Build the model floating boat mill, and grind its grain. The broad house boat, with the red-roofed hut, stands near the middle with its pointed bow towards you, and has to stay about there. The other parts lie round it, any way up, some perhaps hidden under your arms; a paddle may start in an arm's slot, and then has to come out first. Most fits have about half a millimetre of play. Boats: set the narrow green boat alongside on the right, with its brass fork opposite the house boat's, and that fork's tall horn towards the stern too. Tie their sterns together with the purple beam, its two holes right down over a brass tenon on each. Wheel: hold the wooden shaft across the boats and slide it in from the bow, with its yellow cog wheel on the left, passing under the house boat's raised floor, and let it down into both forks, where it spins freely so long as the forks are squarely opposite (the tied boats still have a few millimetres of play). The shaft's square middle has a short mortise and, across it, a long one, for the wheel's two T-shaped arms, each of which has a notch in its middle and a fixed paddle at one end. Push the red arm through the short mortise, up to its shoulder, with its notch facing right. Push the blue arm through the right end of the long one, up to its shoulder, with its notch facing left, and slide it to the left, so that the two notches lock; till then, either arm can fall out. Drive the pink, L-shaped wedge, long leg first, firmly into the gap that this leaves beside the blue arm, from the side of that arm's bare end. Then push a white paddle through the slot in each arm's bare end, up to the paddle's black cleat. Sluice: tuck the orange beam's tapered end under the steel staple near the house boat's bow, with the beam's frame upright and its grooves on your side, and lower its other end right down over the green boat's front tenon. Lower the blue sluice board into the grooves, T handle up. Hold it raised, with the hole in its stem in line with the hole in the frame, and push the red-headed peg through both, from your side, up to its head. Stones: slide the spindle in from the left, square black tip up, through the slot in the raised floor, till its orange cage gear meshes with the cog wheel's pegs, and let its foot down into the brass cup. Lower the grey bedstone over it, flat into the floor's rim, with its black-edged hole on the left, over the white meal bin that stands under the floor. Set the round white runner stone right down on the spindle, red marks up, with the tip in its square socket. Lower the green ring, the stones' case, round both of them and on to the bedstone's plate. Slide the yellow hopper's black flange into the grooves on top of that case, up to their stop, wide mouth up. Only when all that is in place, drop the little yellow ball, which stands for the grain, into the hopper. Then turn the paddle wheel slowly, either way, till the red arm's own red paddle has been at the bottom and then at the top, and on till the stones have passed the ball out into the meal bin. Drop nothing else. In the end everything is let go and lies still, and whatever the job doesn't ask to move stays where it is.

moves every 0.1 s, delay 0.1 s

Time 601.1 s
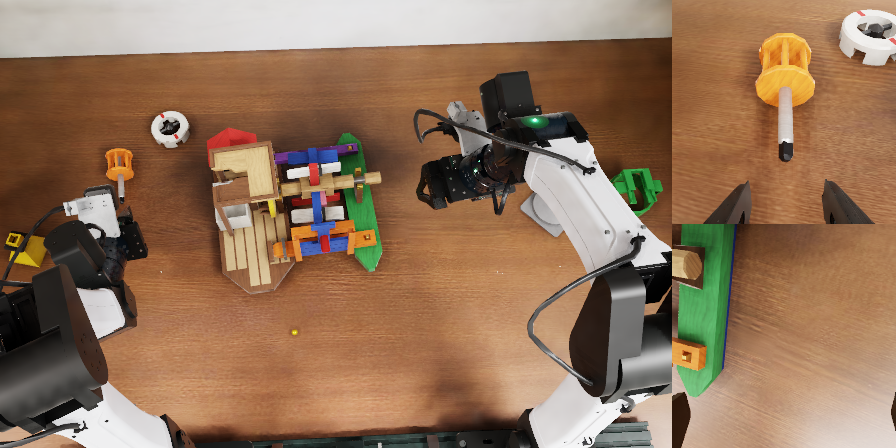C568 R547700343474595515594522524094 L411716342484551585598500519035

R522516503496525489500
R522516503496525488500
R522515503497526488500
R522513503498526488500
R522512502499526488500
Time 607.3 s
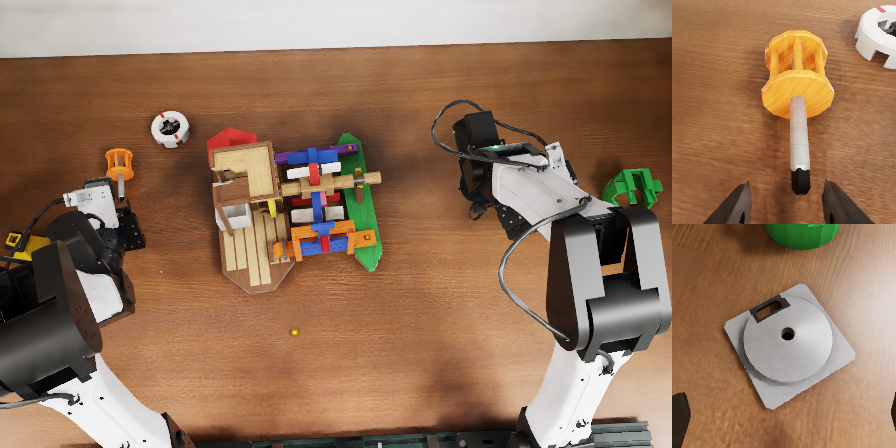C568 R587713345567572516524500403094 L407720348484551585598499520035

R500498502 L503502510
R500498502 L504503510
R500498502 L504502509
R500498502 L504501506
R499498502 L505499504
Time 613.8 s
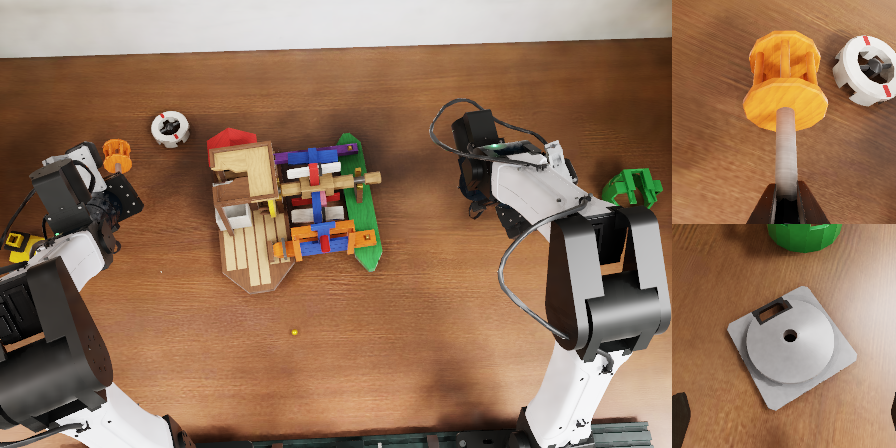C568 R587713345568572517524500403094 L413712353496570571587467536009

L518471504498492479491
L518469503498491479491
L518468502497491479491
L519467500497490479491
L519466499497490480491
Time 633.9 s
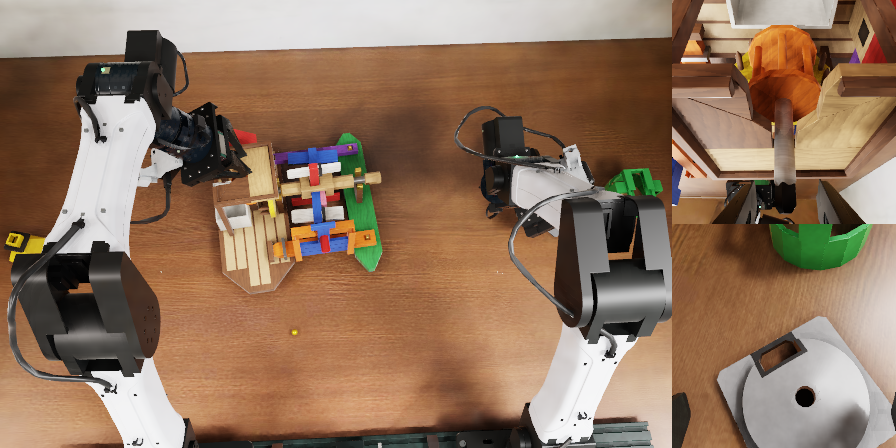C568 R598722350569570519524502403094 L470682346550586512482498598030

R502513492496499501500
R502513492496499501500
R502513492496499501500
R502512492496499501500
R502512492496499501500
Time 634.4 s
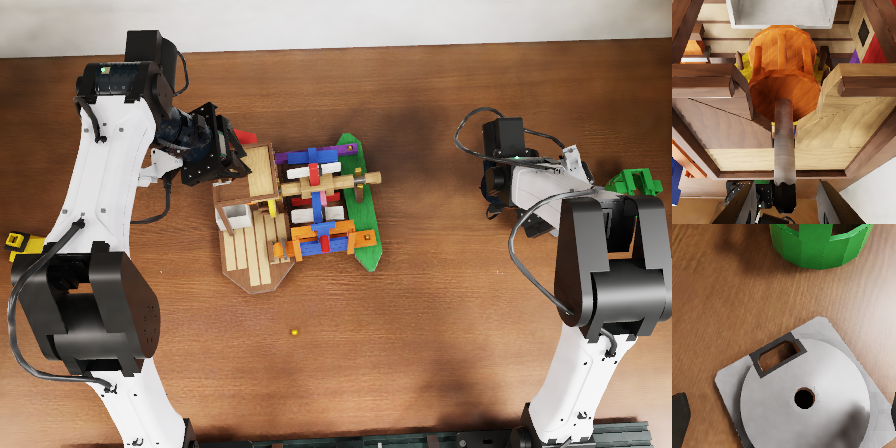C568 R598722350569570519525502403094 L470682346550586511482498598030

R502512492496500501500
R502511492496500501500
R502511493496500501500
R502511493496500501500
R502511493496500501500
R502511493497500501500
R502511493497500502500
R501510493497500501500
R501509494497500501500
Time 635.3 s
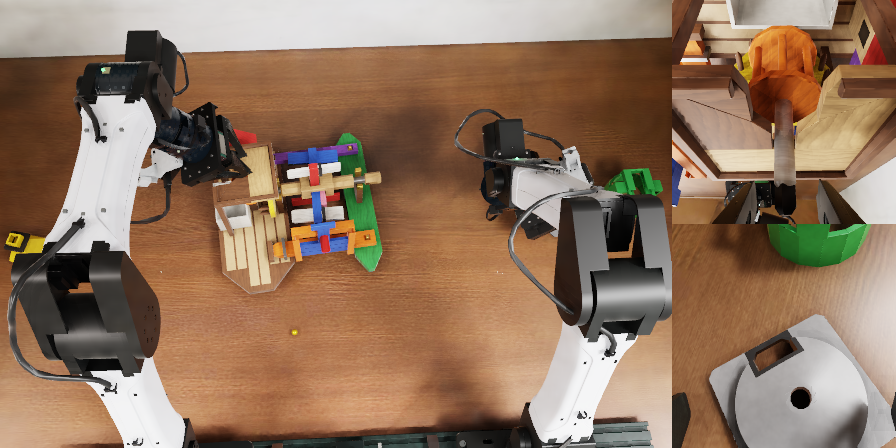C568 R598723349568571518525501403094 L470682346550586511482498598030

R501508494497500501500
R501508494
R501508495
R501508495
R501508494
R501507494
R501507495
R501507495
R501507495
R501507495
R501507495
R501506495
R500505495
R500503497
R500502498
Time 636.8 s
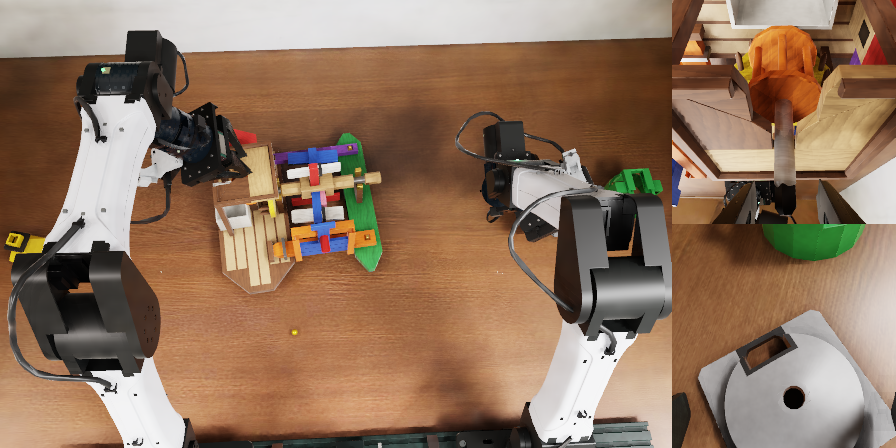C568 R598724349568571517525500403094 L470682346550586511482498598030

R500502498
R500502498
R500502498
R500502498
R500501498
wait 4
R503501501
R505503501
R505503501
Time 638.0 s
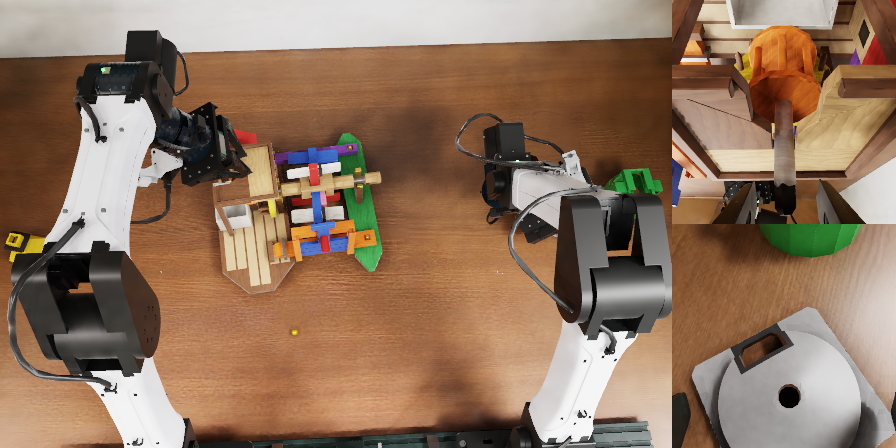C568 R599725348568572516525499403094 L470682346550586511482498598030

R503502502
R500500503
R500499503502500500460
R500499504502500500460
R500499503502500500460
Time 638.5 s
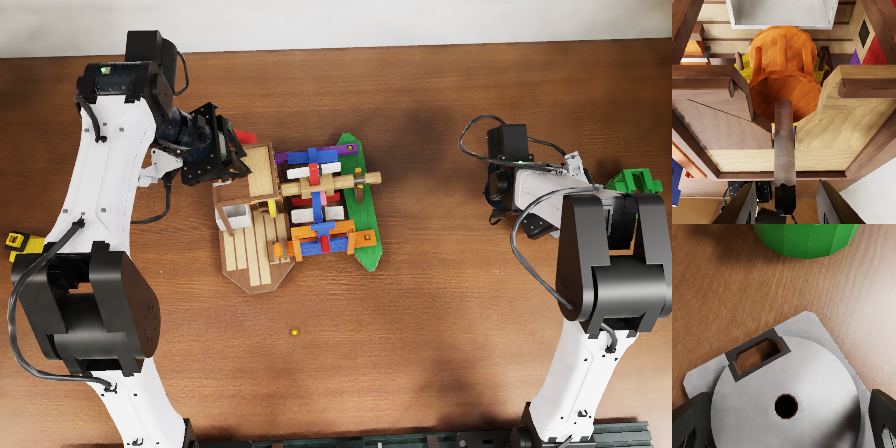C568 R600726347568572516525498403069 L470682346550586511482498598030

R500499503502500500460
R500499503502500500460
R500499503502500500460
R500499503
R500499503
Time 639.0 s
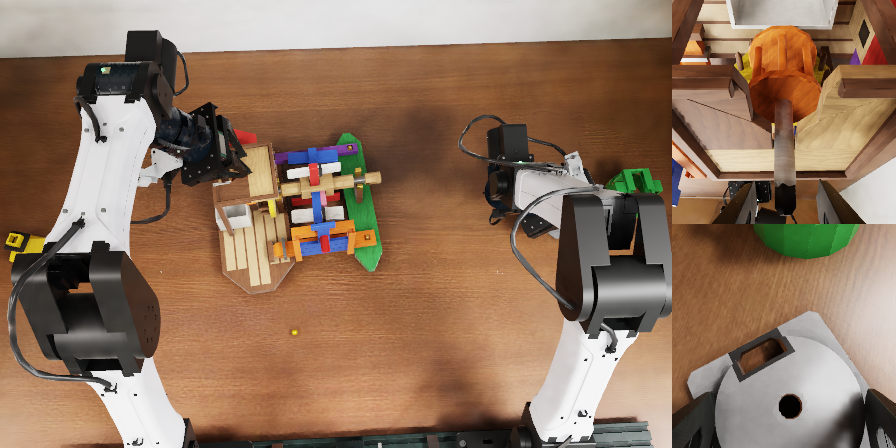C568 R600726348568572516525498403069 L470682346550586511482498598030

R500499502
hold
hold
hold
R500489501500500500490 L495492499
R499479500 L489484498
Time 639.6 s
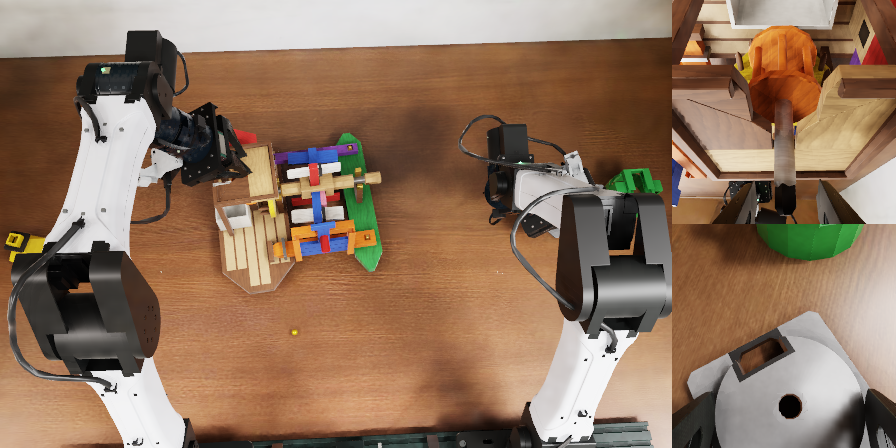C568 R600726348568571516525498403069 L469682346550586511481498598030

R498469502 L484478499502500499500
R497459506503499501490 L482477500504500499500
R491450517505495502490 L479480501508501496500
R486443525507492502490 L475481503512501494500
R477442530506487503490 L472480502516502492500
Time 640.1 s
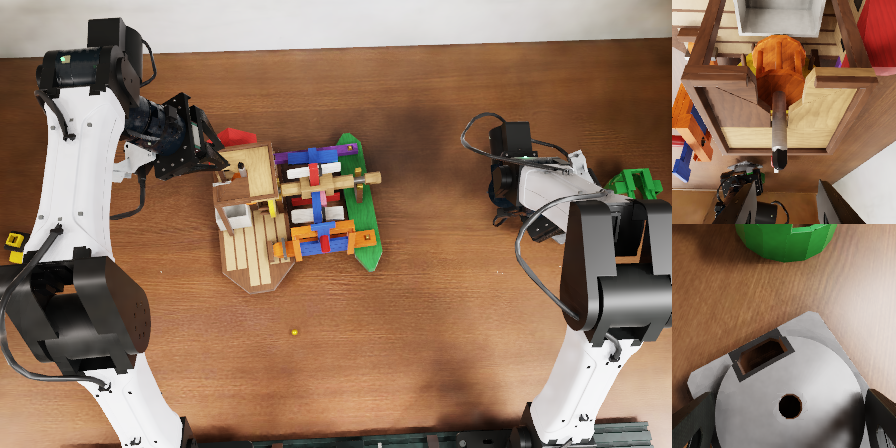C568 R599721344567574511527491404069 L461675345552584514478497598030

R468445530504482503490 L472478499520503492500
R470456525504483503490 L484479495517504494500
R468456523503481503490 L486477493518504494500
R467454521501480503490 L484476493520504494500
R469455521503482503490 L486479492517503495500
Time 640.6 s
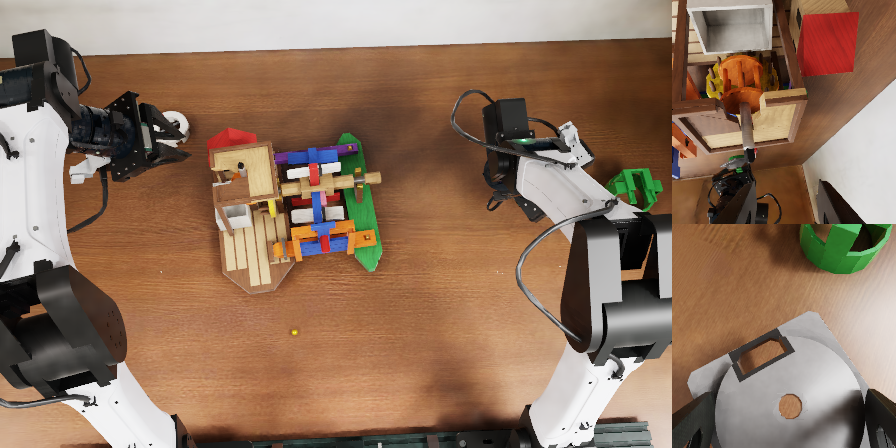C568 R591711350560577521544490411069 L449671347558576530476481595030

R466451522504481503490 L483479491519503497500
R464449519503479503490 L483478490521503497500
R468453517504481503490 L487480489518503498500
R466450516505480503490 L496483491512503498500
R464448513504479503490 L506487494508504499500
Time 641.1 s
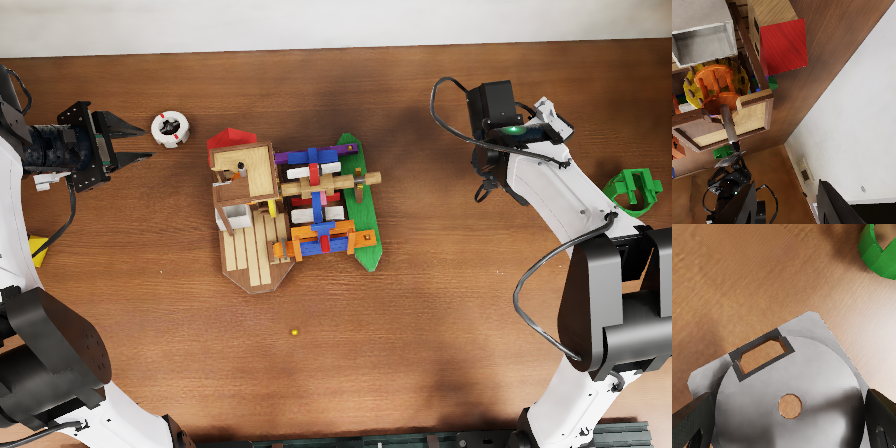C568 R580702354551581530563489423069 L438666346560566545474463589030

R468451512504481502490 L508490495505503500500
R465448511505480502490 L507492495504503500500
R463447509504478502490 L507492495504502500500
R467451508505481502490 L506492495504502500500
R465448506506480503490 L506493495503502500500
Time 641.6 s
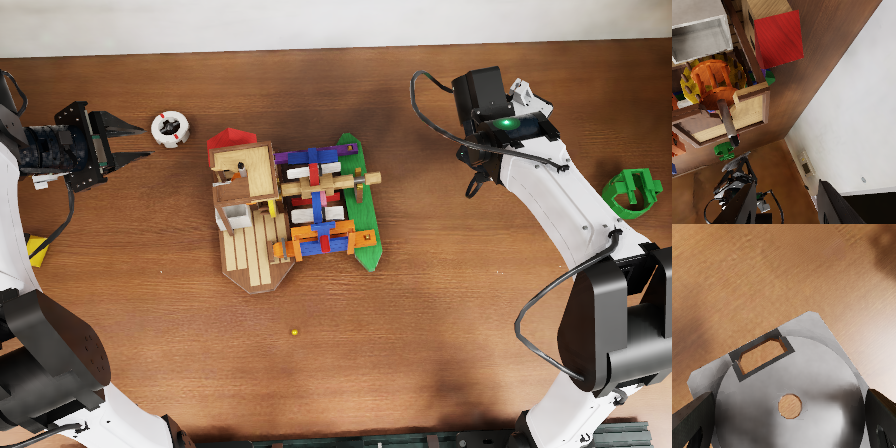C568 R569694355541583538579488440069 L439665345562564546475461589030

R465446503505478502490 L506493495503502500500
R468450503506481502490 L506493495503502500500
R465447503507479503490 L506493495503502500500
R462447500506477503490 L506493495503501500500
R468453500506481503490 L506493495503501500500
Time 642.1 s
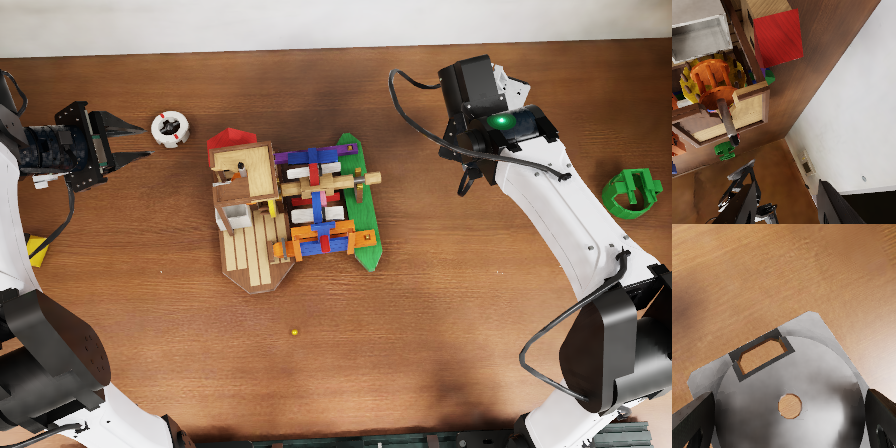C568 R559685355530584545591489459069 L439665345562564546475461589030

R462456503506479504490 L506493494503501500500
R457460504505477504490 L506493494503501500500
R449464506504474504490 L506492495503501500500
R445470507503472505490 L506492495503501501500
R457478506502478504490 L506492495503501501500
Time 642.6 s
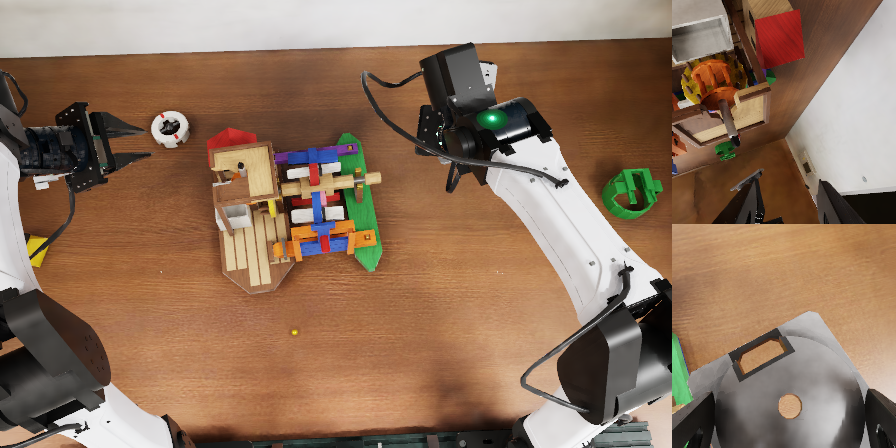C568 R546676356514584552598493484069 L439666345562564545475461589030

R456485505501478503490 L505491495503501500500
R452486505501477503490 L505492495503501500500
R458484504502480504490 L506492495503501501500
R455483503503479504490 L506491495503501501500
R451481503504477505490 L506492495503501500500
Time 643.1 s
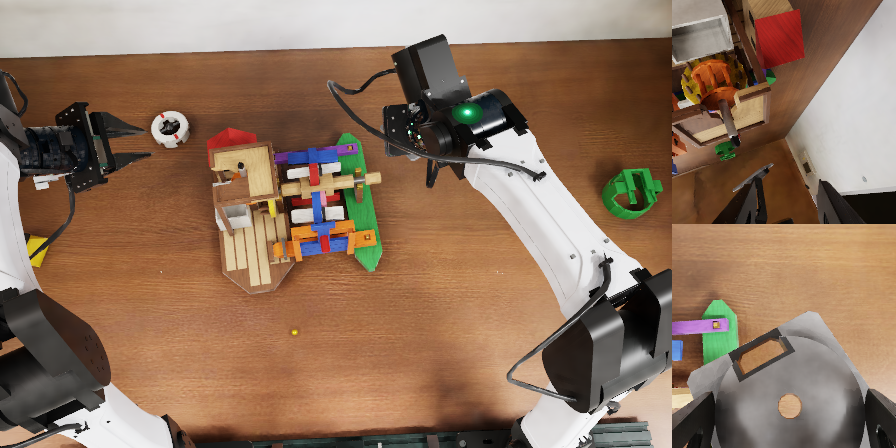C568 R531676358499586551599496510069 L439666345562564545475461589030

R456481503504480505490 L505492495503501500500
R453481501504478505490 L506491495503501501500
R450480500505477505490 L506492495503501501500
R456480501505480505490 L506492495503501500500
R453480498505478505490 L505492495503501500500
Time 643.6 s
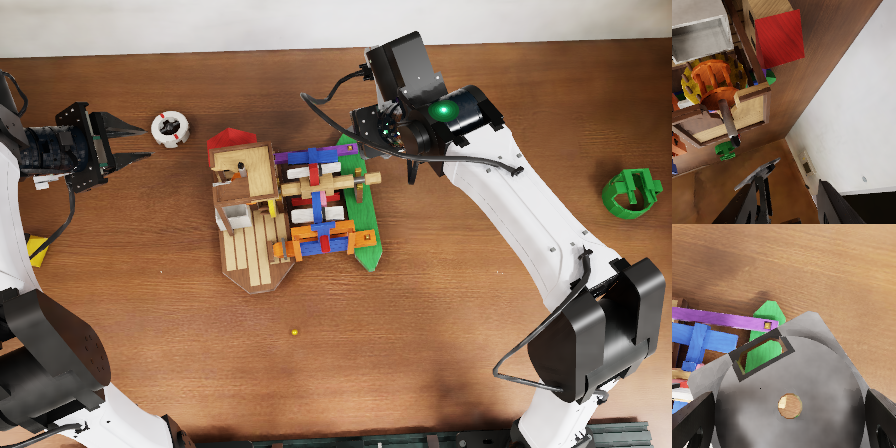C568 R517676358484585550595498533069 L439666345562564545475461589030

R450480497505476505490 L506492495503501500500
R457479497505480505490 L506492495503501501500
R453479494505478506490 L506491495503501501500
R450478493506477507490 L506492495503501500500
R456478494506480506490 L505492495503501500500
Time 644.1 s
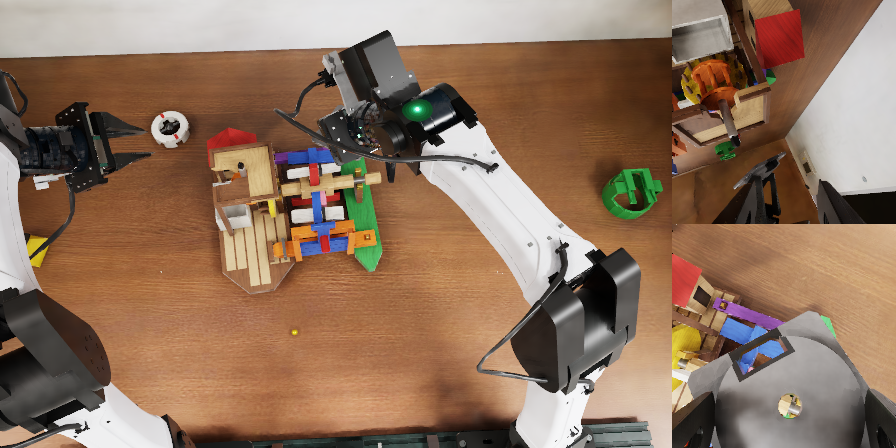C568 R506676358472584546586500551069 L439666345562564545475461589030

R453479490506478506490 L506492495503501501500
R450479489506476506490 L506491495503501501500
R458478491506480506490 L506492495503501500500
R455478487506478507490 L505491495503501500500
R452477485507476508490 L505492495503501501500
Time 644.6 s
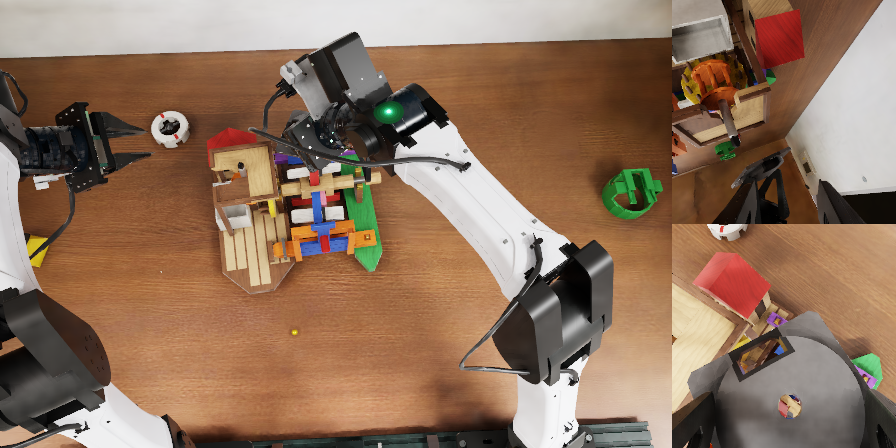C568 R492675355460582541573501569069 L439666345562564545475461589030

R458477488506480507490 L506491495503501501500
R456478484506478507490 L506491495503501500500
R457477483507478507490 L505492495503501501500
R461478483506480507490 L506492495503501501500
R463480483506481507490 L506492495503501500500
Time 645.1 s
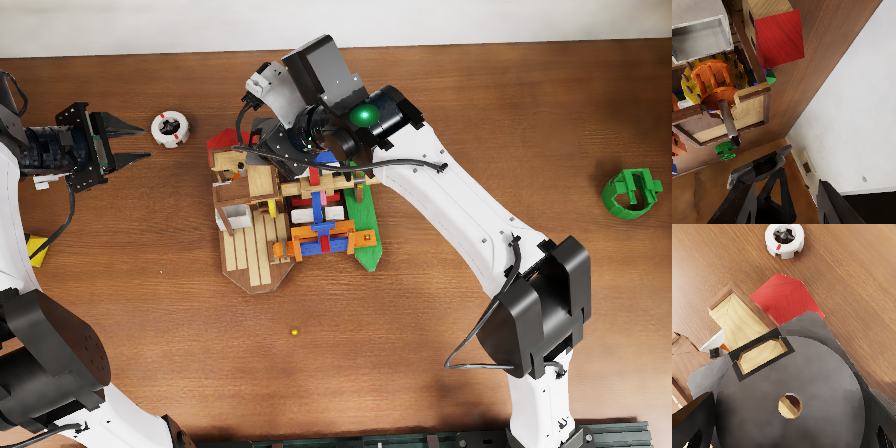C568 R479674351447578533554501584069 L439666345562564545475461589030

R466482485506483507490 L506491495503501500500
R469483486506485507490 L506492495503501500500
R473483487505487507490 L506491495503501501500
R479486489504490506490 L506491495503501501500
R483490490503492505490 L506492495503501500500
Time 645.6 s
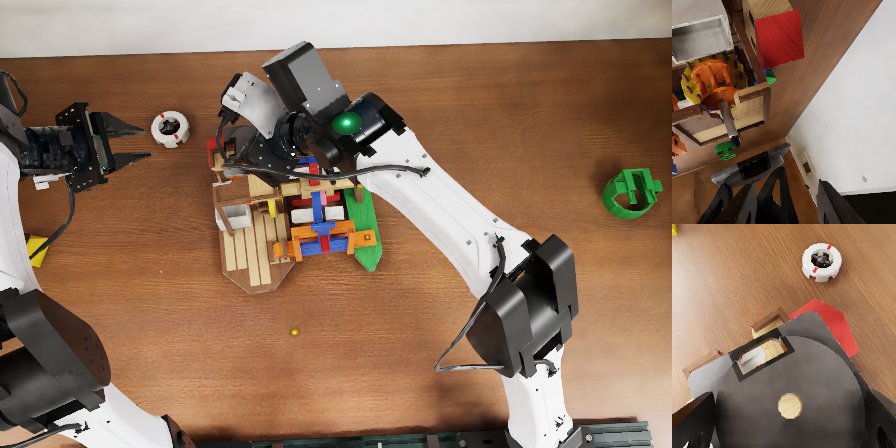C568 R472674349440575529543499590069 L439666345562564545475461589030

R486496490501493504490 L505492495503501500500
R487501488500493502490 L506492495503501501500
R488503488500493502490 L506491495503501501500
R487503488500493502490 L506492495503501500500
R489502488500494502490 L505492495503501500500
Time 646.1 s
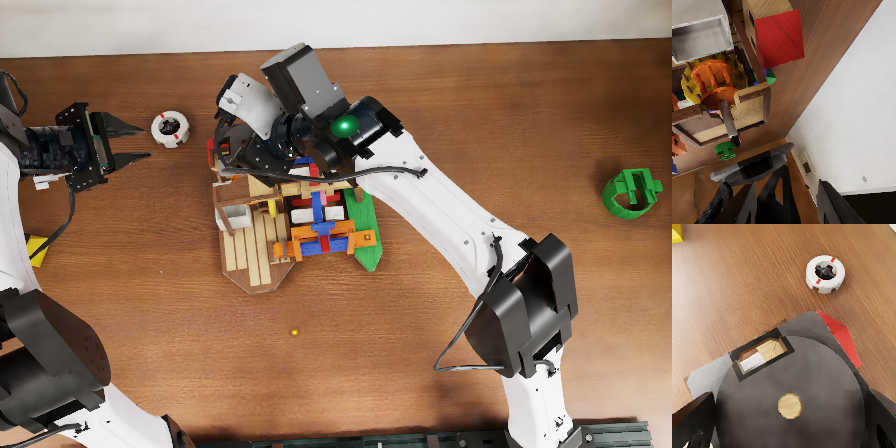C568 R471675349438573529540498591069 L439666345562564545475461589030

R489499489500495502490 L506492495503501500500
R490497489500495502490 L506491495503501501500
R489494489500495503490 L506492495503501501500
R490493489500495503490 L505492495503501501500
R490493489500495502490 L505492495503501500500
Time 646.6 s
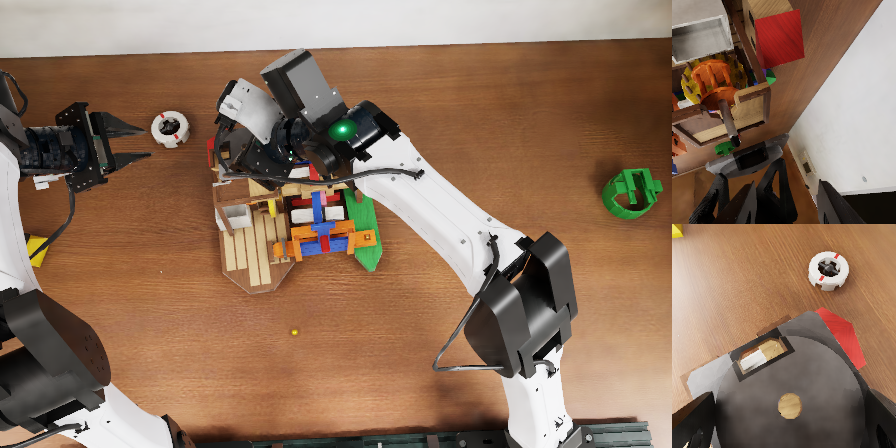C568 R470676349438573529540498592069 L439666345562564545475461589030

R490492489500495502490 L506492495503501500500
R490492490500495502490 L506492495503501501500
R490492490500495503490 L506492495503501501500
R490491490500495503490 L506492495503501500500
R490492490500495502490 L505492495503501500500
R490492490500496502490 L506492495503501501500
R490491490500496502490 L506492495503501501500
R490492490500496502490 L506491495503501500500
R490491490500496502490 L505492495503501500500
R491492491500496502490 L505492495503501501500
R491492491500496502490 L506491495503501501500
R491492491500496502490 L506491495503501500500
R491491491500496502490 L506492495503501500500
R491492491500496502490 L506492495503501501500
R491491492500496502490 L506492495503501501500
R492491493500497502490 L506492495503501500500
R493491494500497503490 L505491495503501500500
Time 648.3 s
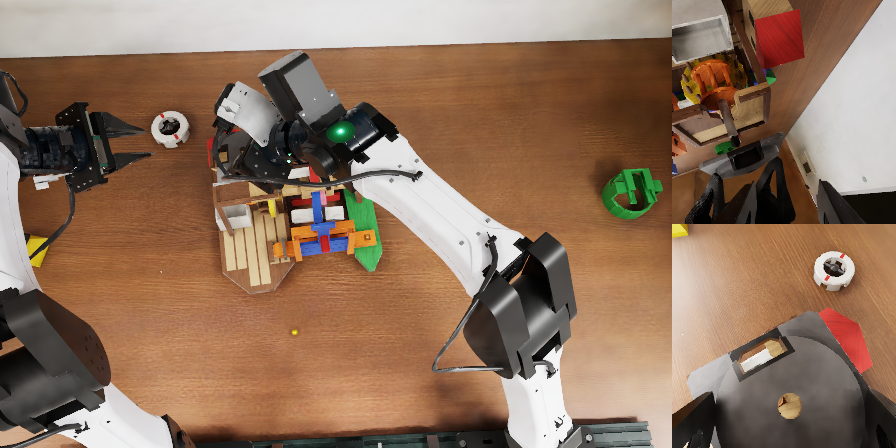C568 R470677348438573527539498592069 L439666345562564545475461589030

R492491494501497503490 L506492495503501501500
R492491494501497503490 L506492495503501501500
R495493496500498502490 L505492495503501500500
R497496496 L505492495503501500500
R498497497500499501490 L506492495503501500500
